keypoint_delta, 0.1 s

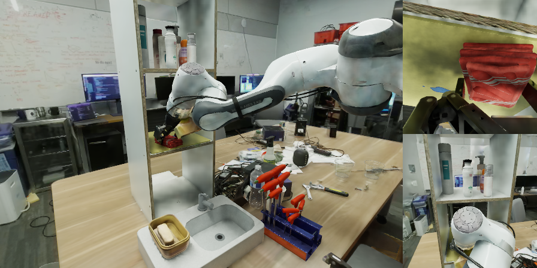R -136 256 800, -32 80 52, -75 12 -65, 68. Camera 596, 0 28 96, 100 0 0

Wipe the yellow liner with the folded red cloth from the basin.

R536510517492505478548498538
